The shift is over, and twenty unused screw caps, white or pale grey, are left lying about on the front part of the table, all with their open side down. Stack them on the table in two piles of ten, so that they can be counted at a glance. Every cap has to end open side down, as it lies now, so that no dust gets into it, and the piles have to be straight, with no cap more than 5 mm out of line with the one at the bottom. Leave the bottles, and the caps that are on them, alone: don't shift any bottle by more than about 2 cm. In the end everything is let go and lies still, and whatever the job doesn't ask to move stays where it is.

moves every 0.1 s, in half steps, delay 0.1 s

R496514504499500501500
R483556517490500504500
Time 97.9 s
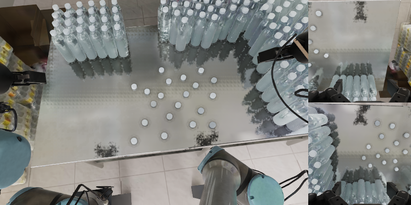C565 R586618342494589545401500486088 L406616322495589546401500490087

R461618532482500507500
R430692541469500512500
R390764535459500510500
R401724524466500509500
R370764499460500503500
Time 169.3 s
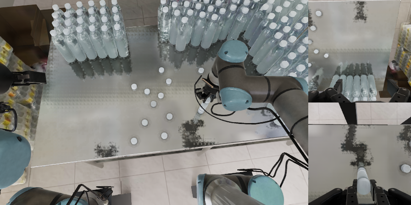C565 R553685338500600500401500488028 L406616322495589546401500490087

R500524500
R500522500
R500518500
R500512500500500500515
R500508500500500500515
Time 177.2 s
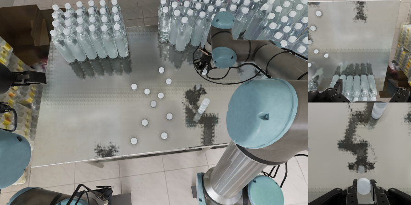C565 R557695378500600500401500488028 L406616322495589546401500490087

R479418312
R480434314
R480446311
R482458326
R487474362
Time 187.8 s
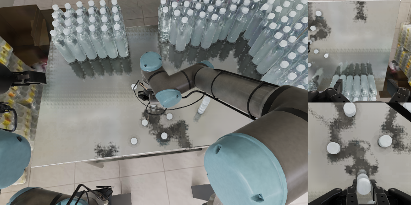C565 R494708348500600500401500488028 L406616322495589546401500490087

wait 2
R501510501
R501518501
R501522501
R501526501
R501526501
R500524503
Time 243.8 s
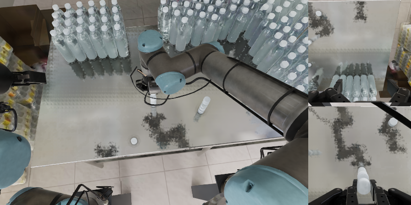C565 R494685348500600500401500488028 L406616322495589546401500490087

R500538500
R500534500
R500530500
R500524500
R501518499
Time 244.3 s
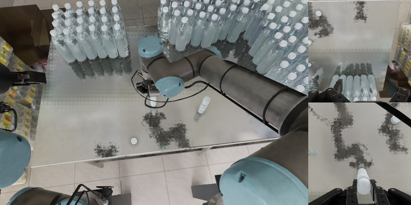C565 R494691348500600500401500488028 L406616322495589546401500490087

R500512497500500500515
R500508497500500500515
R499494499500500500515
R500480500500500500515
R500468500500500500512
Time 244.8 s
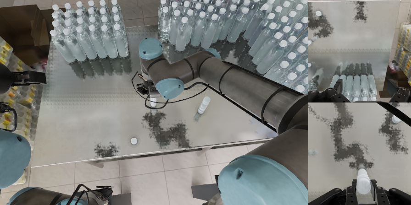C565 R494692348500600500401500488037 L406616322495589546401500490087

R500456500
R500462500
R500460500
R500458500
R500454500
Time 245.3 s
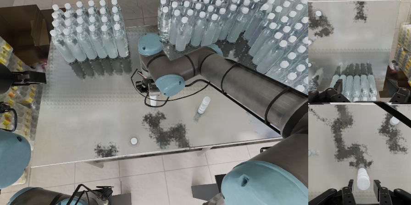C565 R494688348500600499401500488043 L406616322495589546401500490087

R500452500
R500462500
R500472500
R500482500
R500490500
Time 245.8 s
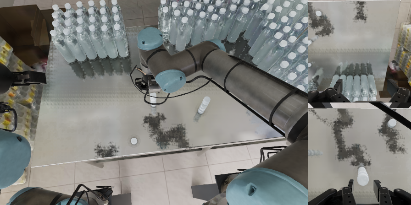C565 R494682348500600499401500488043 L406616322495589546401500490087

R499494501
R499496501
hold
hold
hold
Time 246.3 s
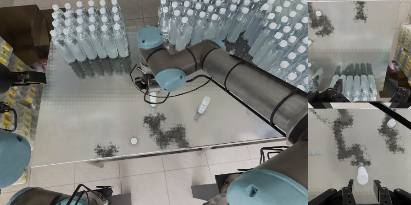C565 R494681348500600500401500488043 L406616322495589546401500490087

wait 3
R480520475
R432570412
R383632322
R393624335
R381656270
R418618320
R425628287
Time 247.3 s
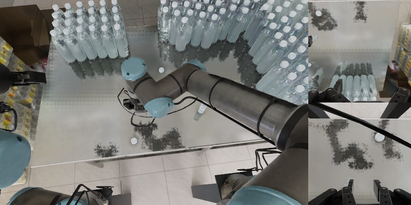C565 R480696328500600500401500488043 L406616322495589546401500490087

R446612308
R464584353
R479556401
R491532444
R497518472
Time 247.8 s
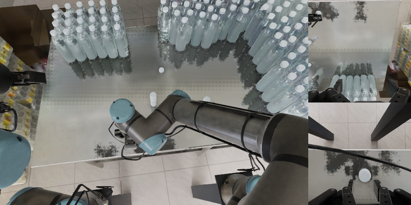C565 R471710303500600500401500488043 L406616322495589546401500490087

R500510486
R500506494
hold
hold
R501498504
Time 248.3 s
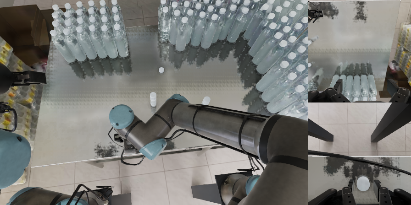C565 R471712300500600500401500488043 L406616322495589546401500490087

R501496504
R501496504
R500496503
R499496504
hold
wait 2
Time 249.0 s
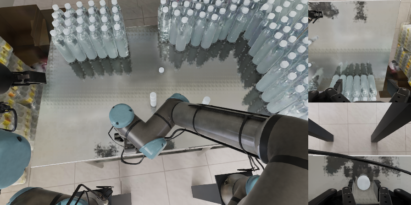C565 R471712301500600500401500488043 L406616322495589546401500490087

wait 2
R500510497
R500516497
R500522497
R500522497
R500522497
R500522497
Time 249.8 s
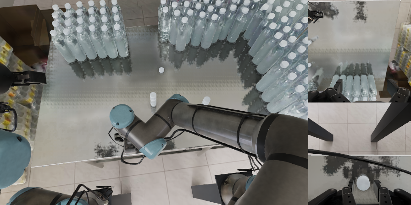C565 R471713301500600500401500488043 L406616322495589546401500490087

R500520497
R500518497500500500494
R503516497500500500494
R503512497500500500473
R503510497500500500473
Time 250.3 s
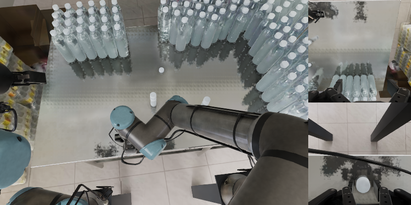C565 R471716301500600500401500488041 L406616322495589546401500490087

R501494499500500500476
R501482499499500499479
R501468499499500499488
R500466500500500500488
R500474500500500500488
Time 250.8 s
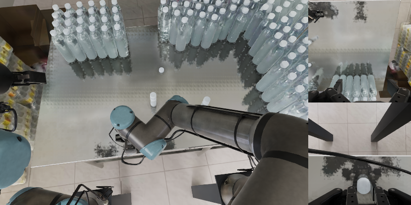C565 R471714301500600500401500488028 L406616322495589546401500490087

R500484500
R500492500
hold
hold
hold
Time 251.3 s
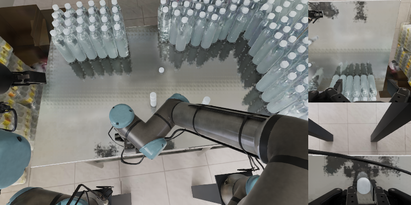C565 R471712301500600500401500488028 L406616322495589546401500490087

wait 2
R505484530
R524438607
R562378703
R559386689
R604344738
R586380678
R616358691
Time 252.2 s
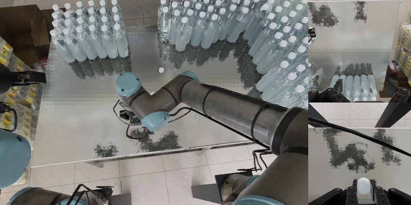C565 R478698325500600500401500488028 L406616322495589546401500490087

R611372661
R588402619
R562434577
R536464541
R517482520
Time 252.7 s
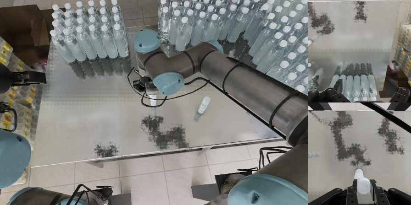C565 R492681346500600500401500488028 L406616322495589546401500490087

R507494507
hold
R494506494
R493508493
R493508493
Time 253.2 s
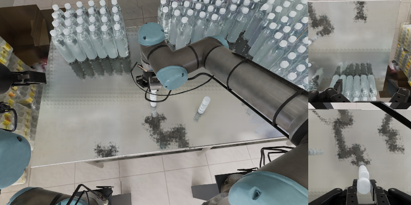C565 R494678349500600500401500488028 L406616322495589546401500490087

R494508492
R497506494
R497504497
hold
hold
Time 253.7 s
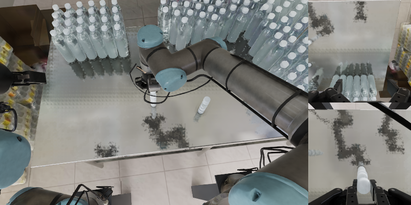C565 R493680348500600500401500488028 L406616322495589546401500490087

hold
R503498503
R503498503
R503510503
R503522503
R500534503
R500542500
R500546500
